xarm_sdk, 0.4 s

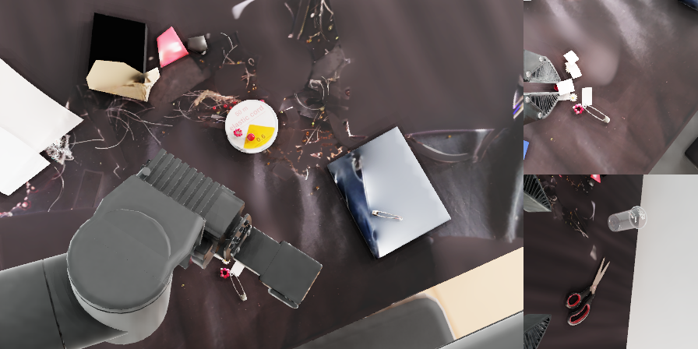R 369 -318 216, 76 25 -59, 30 -95 -2, 108. L 279 77 16, 0 0 -100, -65 76 0, 13. Camera 162 52 850, 20 -6 -98, -30 -95 0
right.set_servo_cartesian([368.5, -318.3, 215.6, -178.0, -53.5, 16.0])
right.set_gripper_position(850)
left.set_servo_cartesian([279.0, 77.0, 16.4, -179.9, -0.2, -139.8])
left.set_gripper_position(103)

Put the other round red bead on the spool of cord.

left.set_servo_cartesian([278.0, 76.1, 20.0, -179.9, -0.1, -139.7])
left.set_gripper_position(49)
